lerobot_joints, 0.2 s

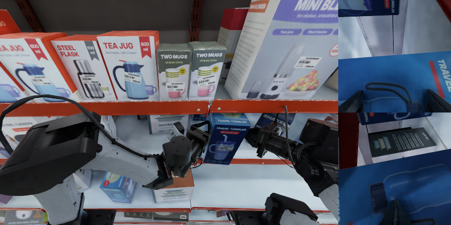R joints -18 29 23 -16 -53 78, 232 -245 543, 77 59 -23, -25 -5 -97, 0. L joints -71 107 47 62 -34 -87, 244 -119 534, 79 -61 4, -4 1 100, 60. Camera -76 12 883, 77 1 -64, 1 -100 -1
{"right_j1.pos": -17.9, "right_j2.pos": 29.1, "right_j3.pos": 22.6, "right_j4.pos": -16.2, "right_j5.pos": -53.4, "right_j6.pos": 78.0, "right_grip.pos": 0, "left_j1.pos": -71.4, "left_j2.pos": 106.6, "left_j3.pos": 47.3, "left_j4.pos": 62.2, "left_j5.pos": -34.1, "left_j6.pos": -87.2, "left_grip.pos": 61}

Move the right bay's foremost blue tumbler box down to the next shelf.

{"right_j1.pos": -20.2, "right_j2.pos": 25.9, "right_j3.pos": 31.6, "right_j4.pos": -39.6, "right_j5.pos": -64.2, "right_j6.pos": 53.1, "right_grip.pos": 0, "left_j1.pos": -77.4, "left_j2.pos": 99.5, "left_j3.pos": 42.2, "left_j4.pos": 63.9, "left_j5.pos": -28.3, "left_j6.pos": -87.1, "left_grip.pos": 61}
